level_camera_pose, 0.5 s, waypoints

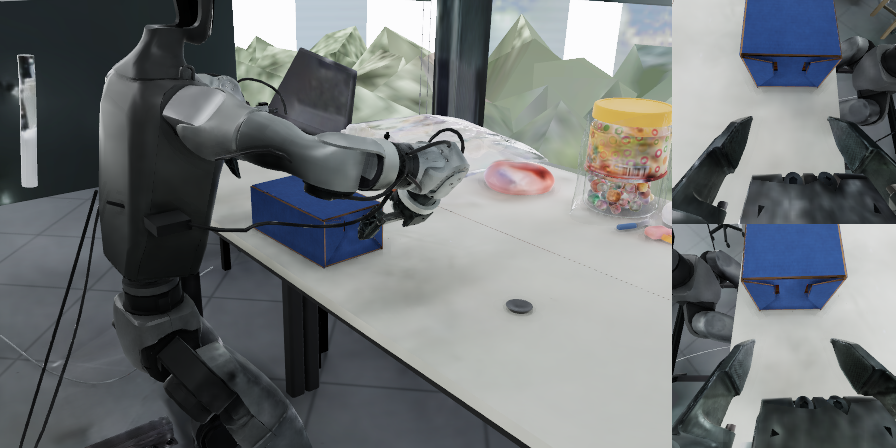R 73 398 975, -41 74 53, 80 1 60, 84. L -154 397 1280, 40 75 -54, -80 -1 -60, 84. Camera 479, 0 37 93, 100 1 0
R518600494459574553580501560084 L462599570540575446420499440084

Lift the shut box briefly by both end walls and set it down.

done
